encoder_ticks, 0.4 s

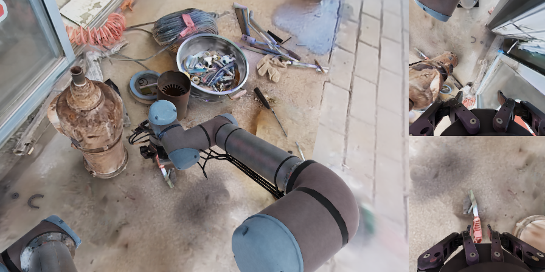R joints 119 -72 110 -127 -90 18, 406 -5 59, -1 0 -100, -20 98 0, 45. L joints -46 -53 -111 -86 71 43, 371 436 414, 47 0 -88, 3 100 1, 88. Camera 3 4 999, 46 -17 -87, -4 -98 17
3401,1228,3296,603,1029,2253,45,1529,1447,788,1071,2856,2541,88

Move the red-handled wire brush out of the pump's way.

3397,1269,3325,533,1029,2219,46,1529,1447,788,1071,2856,2541,88
